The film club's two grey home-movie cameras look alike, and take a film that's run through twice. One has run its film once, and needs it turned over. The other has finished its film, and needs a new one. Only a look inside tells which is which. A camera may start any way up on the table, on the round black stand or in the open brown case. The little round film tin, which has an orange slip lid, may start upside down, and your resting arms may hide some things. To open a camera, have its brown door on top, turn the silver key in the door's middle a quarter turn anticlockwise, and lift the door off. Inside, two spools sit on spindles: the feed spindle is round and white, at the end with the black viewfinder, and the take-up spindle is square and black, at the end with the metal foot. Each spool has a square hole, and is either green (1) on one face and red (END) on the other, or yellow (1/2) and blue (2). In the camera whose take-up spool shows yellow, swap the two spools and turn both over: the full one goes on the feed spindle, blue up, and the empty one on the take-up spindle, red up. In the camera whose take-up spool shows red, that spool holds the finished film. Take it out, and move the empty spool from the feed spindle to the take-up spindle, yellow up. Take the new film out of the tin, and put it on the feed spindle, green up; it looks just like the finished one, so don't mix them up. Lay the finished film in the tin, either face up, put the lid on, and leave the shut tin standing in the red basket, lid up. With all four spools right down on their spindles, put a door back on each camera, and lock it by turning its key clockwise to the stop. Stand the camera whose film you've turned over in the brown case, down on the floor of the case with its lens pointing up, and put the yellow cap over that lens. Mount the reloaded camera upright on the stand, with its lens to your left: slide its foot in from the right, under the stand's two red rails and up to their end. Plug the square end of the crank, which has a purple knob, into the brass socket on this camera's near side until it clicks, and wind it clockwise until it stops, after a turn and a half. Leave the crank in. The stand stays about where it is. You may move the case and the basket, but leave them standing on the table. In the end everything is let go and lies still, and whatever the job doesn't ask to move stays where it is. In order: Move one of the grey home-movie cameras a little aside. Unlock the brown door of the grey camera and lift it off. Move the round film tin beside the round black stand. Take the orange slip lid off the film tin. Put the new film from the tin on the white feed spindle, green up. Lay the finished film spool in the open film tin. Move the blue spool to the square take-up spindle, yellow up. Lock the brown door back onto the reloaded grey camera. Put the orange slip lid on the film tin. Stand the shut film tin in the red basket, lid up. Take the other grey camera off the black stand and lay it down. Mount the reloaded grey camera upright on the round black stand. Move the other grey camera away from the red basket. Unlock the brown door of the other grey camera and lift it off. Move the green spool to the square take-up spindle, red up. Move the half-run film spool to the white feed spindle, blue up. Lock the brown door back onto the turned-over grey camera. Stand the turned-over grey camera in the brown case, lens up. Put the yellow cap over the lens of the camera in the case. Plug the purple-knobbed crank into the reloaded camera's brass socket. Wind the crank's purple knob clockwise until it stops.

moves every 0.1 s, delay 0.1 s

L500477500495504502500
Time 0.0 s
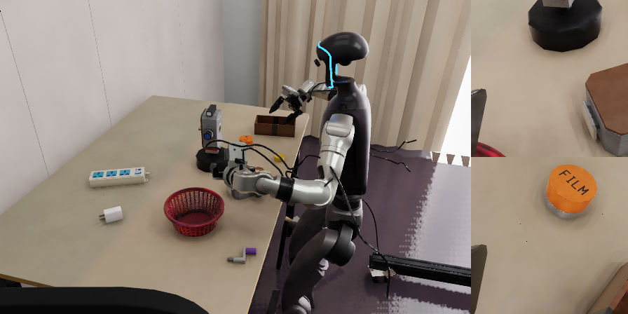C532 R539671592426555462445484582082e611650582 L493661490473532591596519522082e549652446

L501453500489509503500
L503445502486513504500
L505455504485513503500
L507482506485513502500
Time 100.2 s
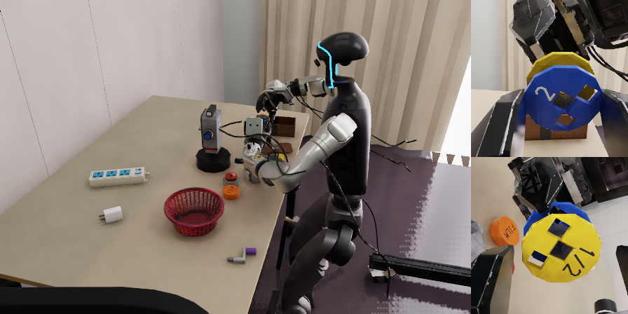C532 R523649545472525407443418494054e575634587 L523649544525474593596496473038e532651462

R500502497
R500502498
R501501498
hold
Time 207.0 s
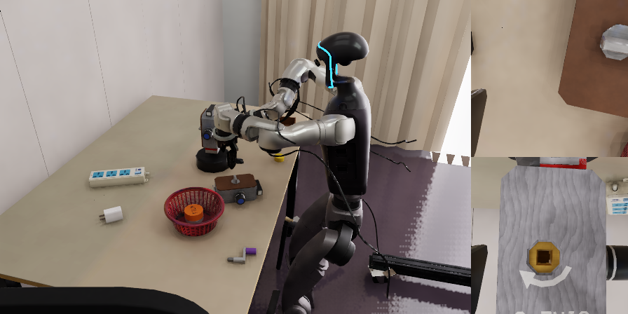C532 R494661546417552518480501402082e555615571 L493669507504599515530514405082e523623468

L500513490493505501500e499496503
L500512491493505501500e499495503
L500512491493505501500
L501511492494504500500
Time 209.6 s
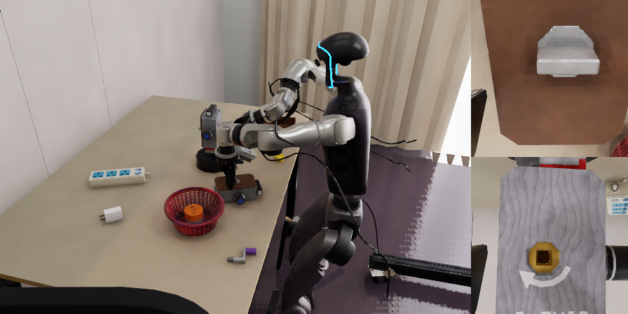C532 R494661546417552518480501402082e555615571 L494683500501600500518500402082e522626469

L499512500
L499511500
L499509500
L500508500
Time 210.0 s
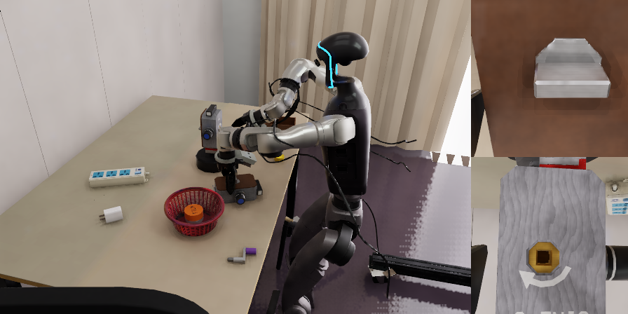C532 R494661546417552518480501402082e555615571 L494687500501600500518500402082e522628470

L500508500
L500509500
L500507500
L499503500
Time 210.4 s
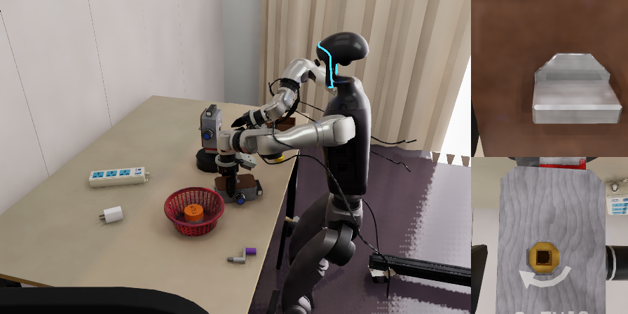C532 R494661546417553518480501402082e555615571 L494690500501600500518500402082e522629470

hold
hold
hold
R508505512 L500500500499500500460
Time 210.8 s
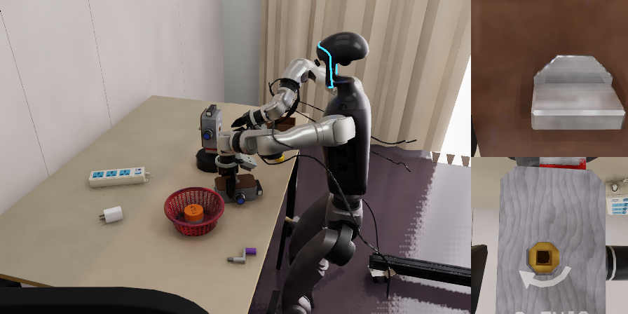C532 R494661546417553518480501402082e556615573 L494690500501600500518500402082e522629470

R516510523 L500500500499500500460
R521513531 L500500500500500500460
R515509520 L499500500500500500460
R515509520 L500500500500500500460
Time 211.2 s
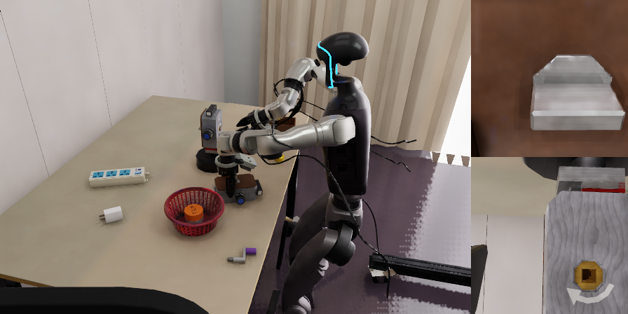C532 R500665555418553519478501402082e560616578 L494690500501600500518500402074e522629470

R517510523
R521513531
R515510519
R515510518 L500492500
